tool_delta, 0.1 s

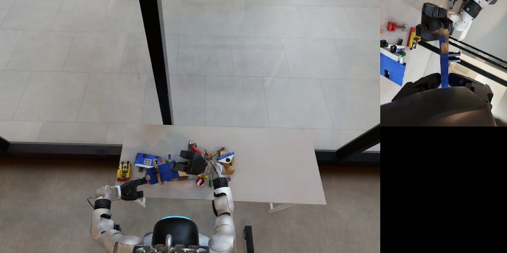R -56 879 272, -95 29 9, -30 -88 -36, 9, tips -19 82 125, -19 96 121, -51 43 53. L -185 959 230, 70 -66 27, 52 73 45, 30, tips 20 62 126, 16 94 125, 47 33 51. Camera 1110, 1 89 45, 100 -2 0

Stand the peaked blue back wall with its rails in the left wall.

R500500500500500500491i500500500 L499499512500500501498t500500500i500499500
